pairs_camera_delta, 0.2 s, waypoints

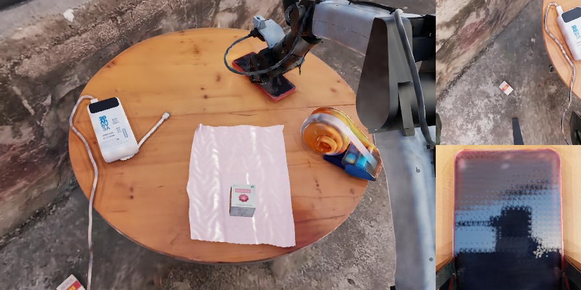R 118 -182 771, -33 21 92, 81 -45 39, 76. L -412 -72 289, -7 13 99, 100 -3 7, 98. Camera 529, 5 -59 -81

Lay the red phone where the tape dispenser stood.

R: position x=+1 y=-3 z=+1 rotation rx=+0.6 ry=+0.1 rz=+0.1 grip=-41 | L: position x=+0 y=+0 z=+0
